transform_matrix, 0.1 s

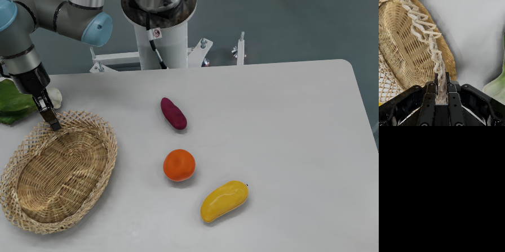R 533 -37 55, 29 34 -89, -58 -68 -45, 14. Camera 855 461 973, -43 -18 -89, -39 92 0
matrix: 0.759 -0.583 0.290 0.533 -0.651 -0.676 0.345 -0.037 -0.004 -0.451 -0.893 0.055; gripper: 0.014

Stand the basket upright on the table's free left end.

matrix: 0.759 -0.580 0.295 0.534 -0.651 -0.676 0.345 -0.036 0.000 -0.454 -0.891 0.082; gripper: 0.000
